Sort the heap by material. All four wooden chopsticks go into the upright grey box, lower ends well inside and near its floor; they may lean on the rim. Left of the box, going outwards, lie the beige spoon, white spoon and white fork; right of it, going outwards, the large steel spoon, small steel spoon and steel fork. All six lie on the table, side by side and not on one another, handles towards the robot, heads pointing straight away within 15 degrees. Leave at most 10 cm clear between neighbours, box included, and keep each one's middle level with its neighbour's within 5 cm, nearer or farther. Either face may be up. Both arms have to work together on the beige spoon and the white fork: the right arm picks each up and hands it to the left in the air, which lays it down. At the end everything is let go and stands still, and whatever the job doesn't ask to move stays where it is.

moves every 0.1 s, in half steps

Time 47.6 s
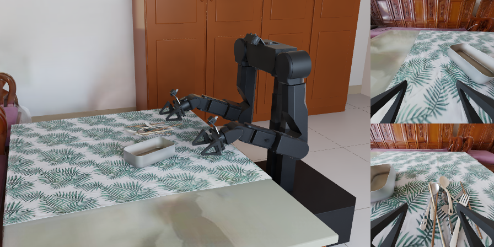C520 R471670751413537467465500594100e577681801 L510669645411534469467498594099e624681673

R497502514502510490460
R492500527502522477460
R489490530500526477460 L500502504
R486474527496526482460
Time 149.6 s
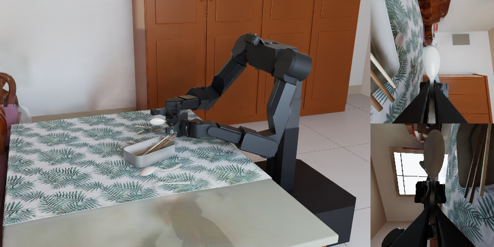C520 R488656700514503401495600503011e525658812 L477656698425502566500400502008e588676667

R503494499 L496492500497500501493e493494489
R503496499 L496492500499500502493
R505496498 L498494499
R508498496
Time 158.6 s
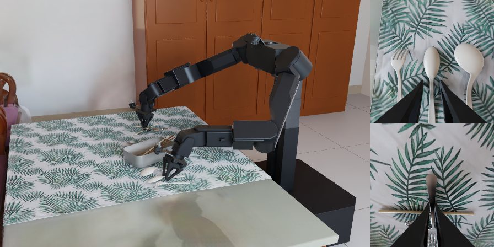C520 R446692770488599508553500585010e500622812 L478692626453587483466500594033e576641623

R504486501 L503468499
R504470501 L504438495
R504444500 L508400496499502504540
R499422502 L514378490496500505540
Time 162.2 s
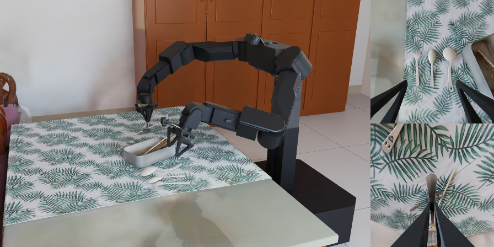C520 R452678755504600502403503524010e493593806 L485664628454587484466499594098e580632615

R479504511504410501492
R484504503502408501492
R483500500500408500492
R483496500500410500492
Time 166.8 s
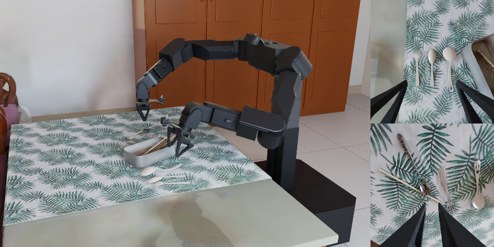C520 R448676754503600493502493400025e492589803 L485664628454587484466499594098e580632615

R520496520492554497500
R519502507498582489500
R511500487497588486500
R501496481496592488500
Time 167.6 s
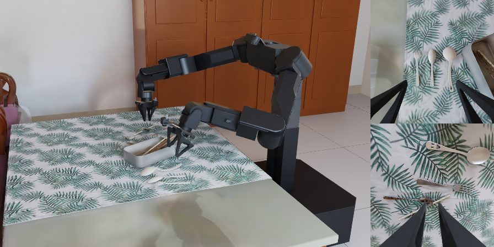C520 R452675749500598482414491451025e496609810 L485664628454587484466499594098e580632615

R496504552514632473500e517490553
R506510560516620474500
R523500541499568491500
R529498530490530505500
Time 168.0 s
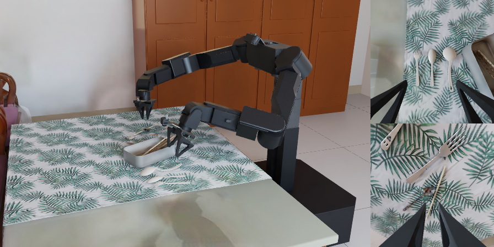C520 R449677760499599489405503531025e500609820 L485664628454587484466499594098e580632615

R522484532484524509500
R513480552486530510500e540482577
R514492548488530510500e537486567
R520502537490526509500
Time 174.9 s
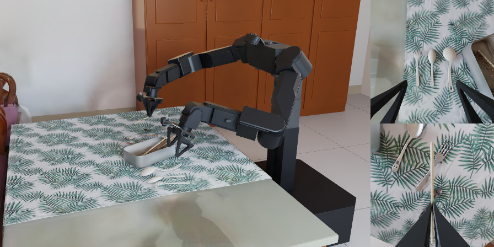C520 R454672755487597481419500558004e504610828 L485664628454587484466499594098e580632615

R516502446509502493497
R514498422509502493497
R515502431506496496497e467482439
R509504440506498496497e469472440
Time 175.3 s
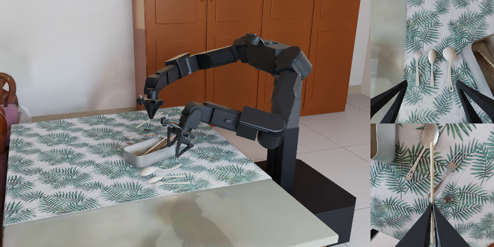C520 R458670742492599486420502560004e498609816 L485664628454587484466499594098e580632615

R504502455515504495497
R507502434514504492497
R514506433507498494497
R511504442506500496497e480474433
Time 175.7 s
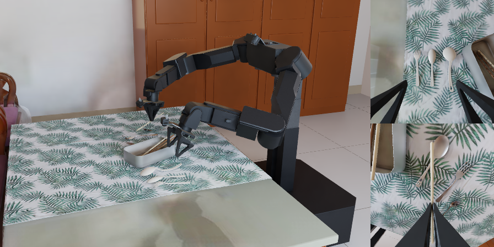C520 R460669731496600491421502561004e494606804 L485664628454587484466499594098e580632615

R503502452511506493497e479462429
R497494439516504497497
R508500439508500496497
R512508443508500495497
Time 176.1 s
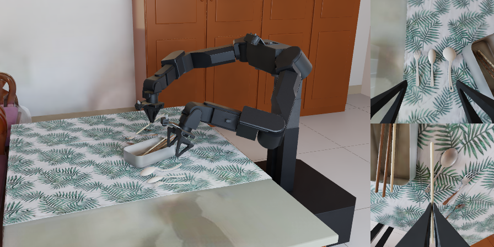C520 R461667720499600497422501563004e491601791 L485664628454587484466499594098e580632615

R505506451511506493497e494466419
R501500434511506493497e496456401
R498492446510498502497
R505500446508502496497
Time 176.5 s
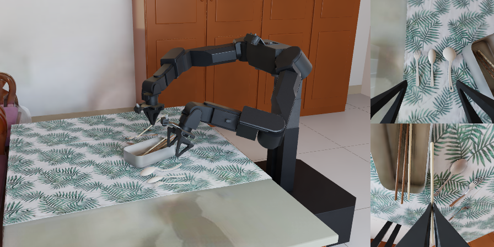C520 R462665708503600501423502564004e491595776 L485664628454587484466499594098e580632615

R503508452513506494497e510478414
R500506436513508494497e517474391
R498496446512500502497
R499506451509504499497
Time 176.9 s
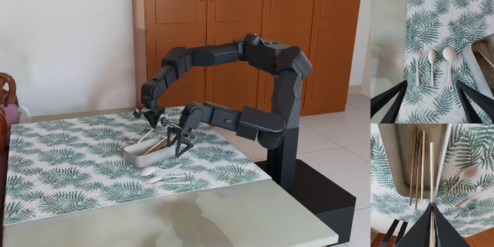C520 R464665696507600507425501566004e493592760 L485664628454587484466499594098e580632615

R496526458512508496497
R494526470510508497497e525498426
R510546472e522508440
R495552496507498505497
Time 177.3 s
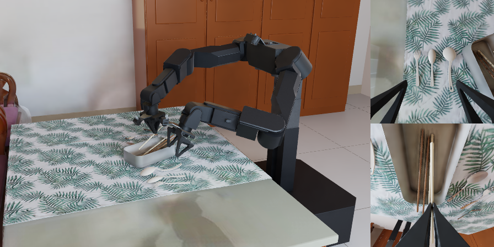C520 R465669689510599510426501567004e497593749 L485664628454587484466499594098e580632615

R489546502
R497552508
R504550506e511520476
R504540500e512512473
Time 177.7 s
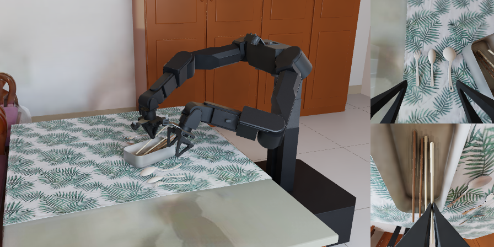C520 R463675690510599509428501569004e498596746 L485664628454587484466499594098e580632615

R504530501506498502497
R499524502
R502530505
R505534504
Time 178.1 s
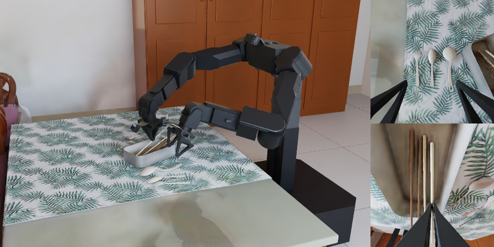C520 R462678690509599510428500569004e499597744 L485664628454587484466499594098e580632615

R506532502
R506526500
R506520502504500500514
R506516502504500500512
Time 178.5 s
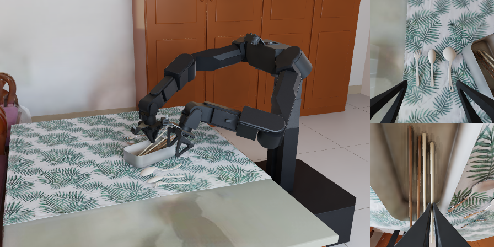C520 R463680690509599510428500569010e500598744 L485664628454587484466499594098e580632615

R504514501502498501510
R506516502
R508516503
R508512503e506502489
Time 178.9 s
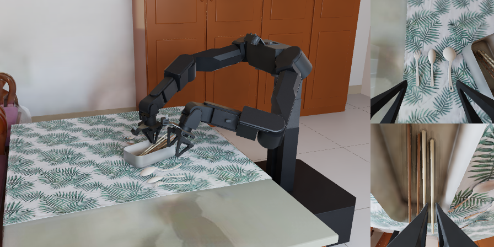C520 R463681691510599510428500569015e500599743 L485664628454587484466499594098e580632615

R504506500
hold
R500496496
R499496497
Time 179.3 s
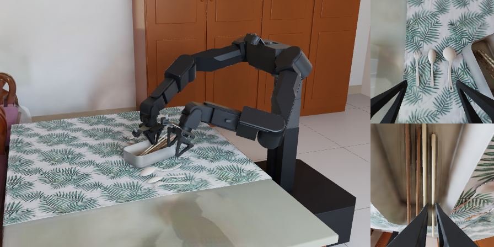C520 R464683691510599511427500569015e500599742 L485664628454587484466499594098e580632615

hold
R499496497
R498496499
R497498501
R497498501
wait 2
R498470506
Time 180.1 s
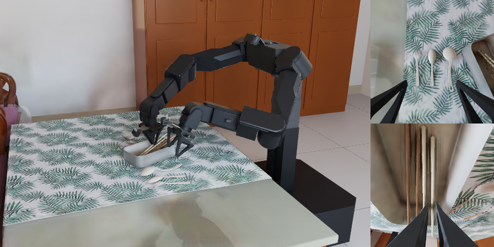C520 R463682691509599511427499568015e500599742 L485664628454587484466499594098e580632615

R496440511
R498434535496504505508
R493452566492510510508
R508482558496504500505
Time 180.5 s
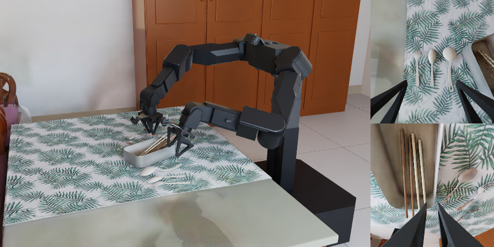C520 R461671699504600509431496572022e495589754 L485664628454587484466499594098e580632615

R520498550493502502500
R523504547489504507500
R525500565489504507500
R507500586490512509500
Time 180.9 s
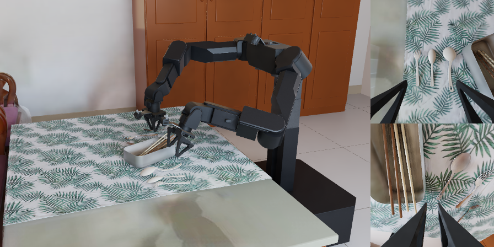C520 R463672707498600504434496575022e492586767 L485664628454587484466499594098e580632615

R510498578490510509500
R518498566488506509500
R518498566488506510500
R515500574490510511500
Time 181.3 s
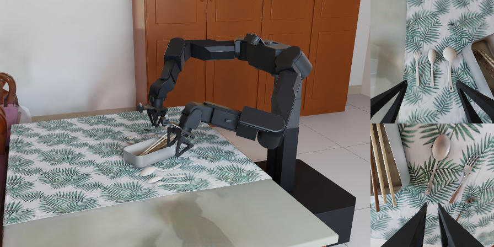C520 R463672722490599497441496580022e490586785 L485664628454587484466499594098e580632615

R513500575490510511500
R514502571490508511500
R512502572490508511500
R515508574490508509500
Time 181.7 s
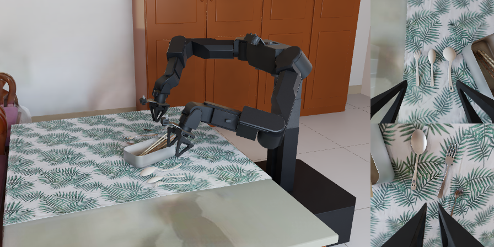C520 R463671738478597491449496586022e493586804 L485664628454587484466499594098e580632615

R517510576490510509500
R515508574490510509500
R515508574490510509500
R512510571490510511500
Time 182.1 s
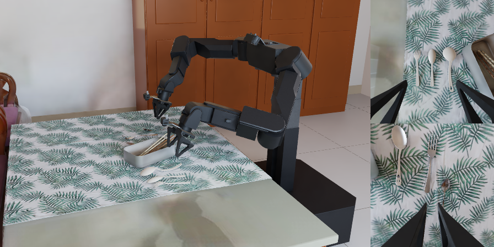C520 R464672751470595488455497589022e497588818 L485664628454587484466499594098e580632615

R511514564490510509500
R510514555491508507500
R508510537493506506500
R503516520
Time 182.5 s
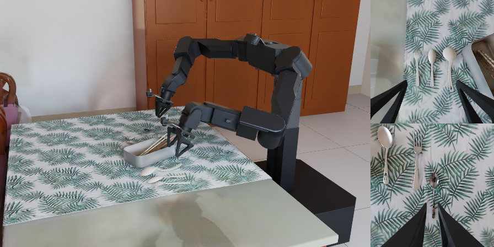C520 R465675762463592485461499592022e502591829 L485664628454587484466499594098e580632615

R501522503
R495526502
R490522505
R489520502
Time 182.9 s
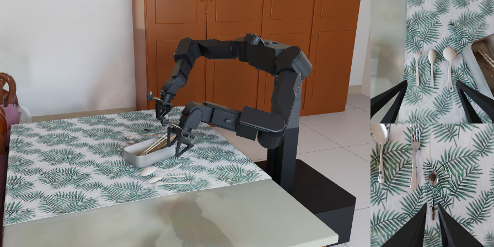C520 R465678763463592484461500592022e502593829 L485664628454587484466499594098e580632615

R491518501
R493520502
R490518503
R493514502
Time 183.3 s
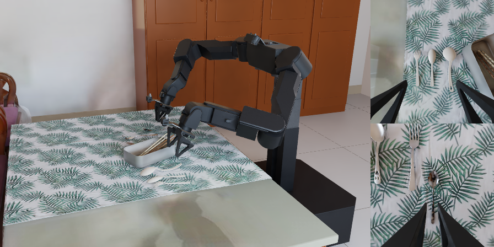C520 R464681763463592484461500592022e502594828 L485664628454587484466499594098e580632615

R494508500
R496506500
R495506502
R495506502
R495504502
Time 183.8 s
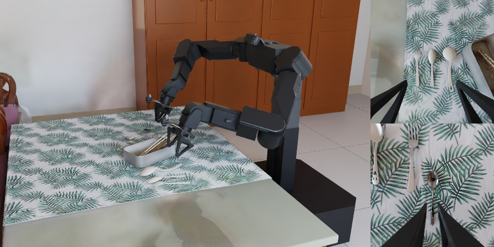C520 R464682763463592485461499592022e502595828 L485664628454587484466499594098e580632615

hold
hold
hold
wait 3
R491528495
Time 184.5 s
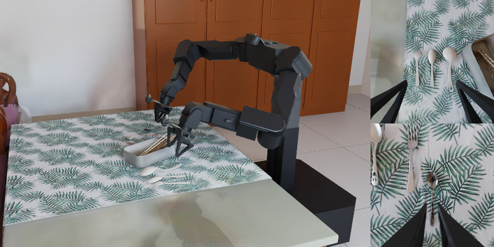C520 R463682763462591484461500592022e502596828 L485664628454587484466499594098e580632615

R484558492
R488552498
R490534505
R488522504
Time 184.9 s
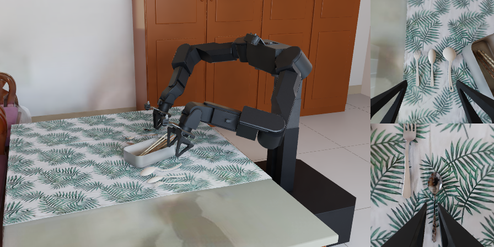C520 R461690761463591484461500592022e500600824 L485664628454587484466499594098e580632615

R488518504
R498516499
R497506501
R499502504
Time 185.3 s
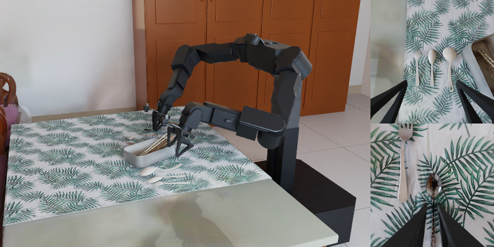C520 R460693761463591484461500592022e500602823 L485664628454587484466499594099e580632615

R499504502
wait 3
R499502502500500500478
R499502502500500500478
R500502504503500499491
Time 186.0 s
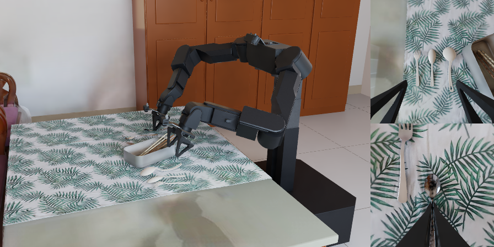C520 R460693761462591484461500592004e500602823 L485664628454587484466499594099e580632615

R501502503
hold
hold
R502484501
R502466501
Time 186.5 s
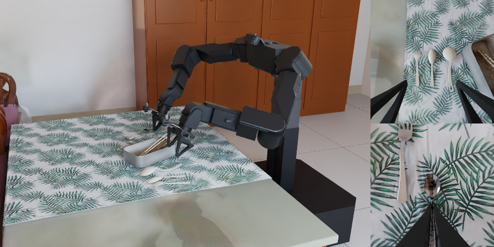C520 R460692761463592485461499592004e500601823 L485664628454587484466499594099e580632615

R506444500
R510424495
R514416503
R519414505
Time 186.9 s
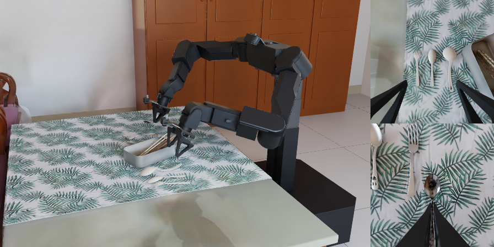C520 R461682761463592486461498592004e500595825 L485664628454587484466499594099e580632615

R515442499
R510472497
R508494501
R510496502
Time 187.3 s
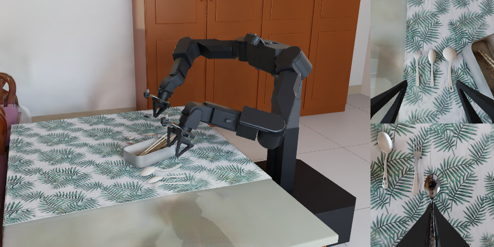C520 R461674761462591485460499592004e501591828 L485664628454587484466499594099e580632615

R510496502
R508498503
R503498503
hold
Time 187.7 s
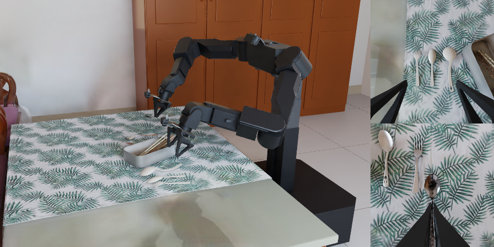C520 R462674761462591484460499592004e501591827 L485664628454587484466499594099e580632615

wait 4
R486506474500502500497
R472510449
R458512423500502504497
R469508444
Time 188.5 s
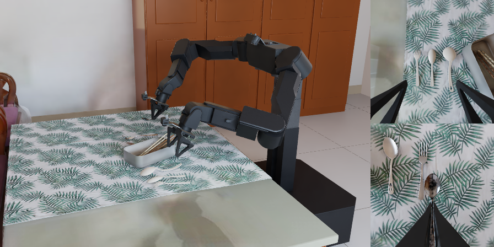C520 R459675754462591485461498592004e498592821 L485664628454587484466499594099e580632615

R470514453
R462516454502506501497
R451518435503506503497
R475510442
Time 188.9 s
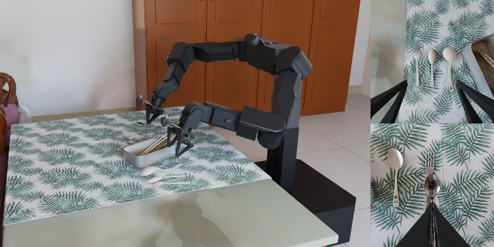C520 R453677743460591487462497593004e494595809 L485664628454587484466499594099e580632615

R471510451
R462516454502506501497
R453518438503508503497
R475512440
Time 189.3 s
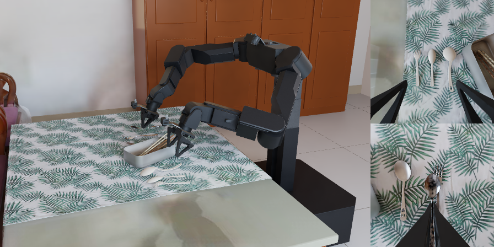C520 R447679733459590489464495593004e492597798 L485664628454587484466499594099e580632615

R478518456
R472526471500506500497
R468532471502508501497
R483520464
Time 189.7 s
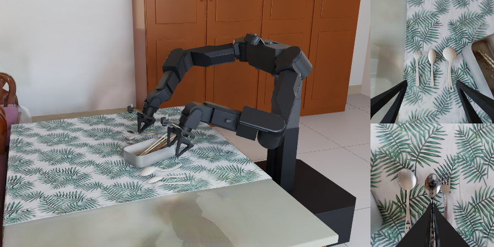C520 R443683728459590490466495594004e491600790 L485664628454587484466499594099e580632615

R491520478
R492524493
R494530500
R496526499
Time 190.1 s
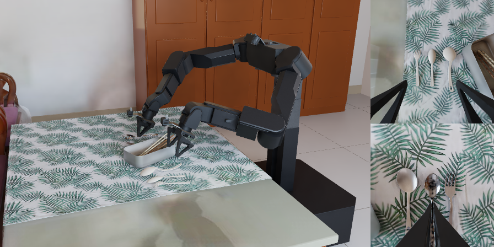C520 R443687727459591490466495594004e491603788 L485664628454587484466499594099e580632615

R496518492
R498518489
R498518489
R497520490
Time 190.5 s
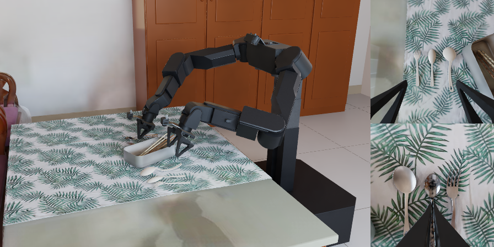C520 R443690727460591490466495594004e491605787 L485664628454587484466499594099e580632615

R496512492
R496508492500500500527
R496502492499500502527
R496502494501500503521
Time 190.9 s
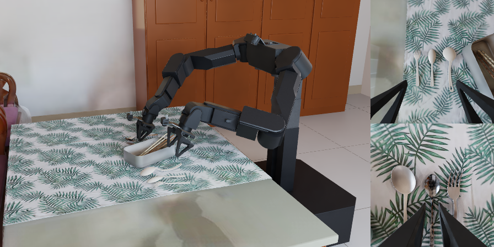C520 R443691727460591490466495594028e491606786 L485664628454587484466499594099e580632615

R499502491
R499502491
R498504493
hold
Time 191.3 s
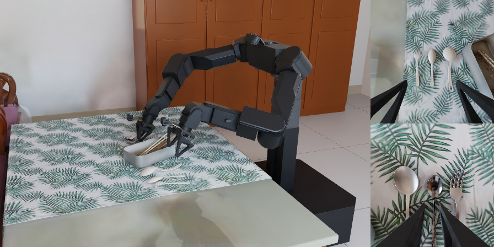C520 R443691725460591490466495594029e491606785 L485664628454587484466499594099e580632615

hold
hold
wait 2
R499476504
R497452509
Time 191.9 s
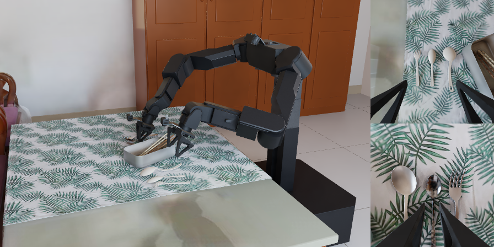C520 R443692726460591491466494594029e491606785 L485664628454587484466499594099e580632615

R502420507
R501394509
R523398513497498501540
R546410513497498501540
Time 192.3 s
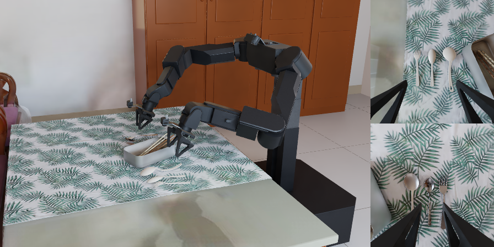C520 R444674728457590492468493594052e491595791 L485664628454587484466499594099e580632615

R565418513497496497540
R569416510497494497538
R543442505496494499527
R522474499496494499512
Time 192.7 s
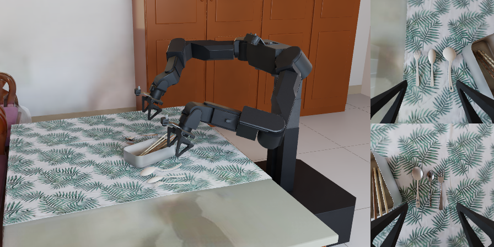C520 R452662730458590491467494594099e491587797 L485664628454587484466499594099e580632615

R510496502
R509498505
R507498505
R504500506
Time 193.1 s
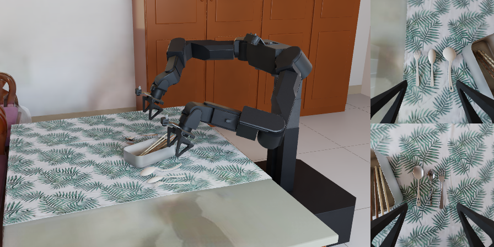C520 R453662730459590490466495594100e491587798 L485664628454587484466499594099e580632615

R502500505
hold
hold
hold
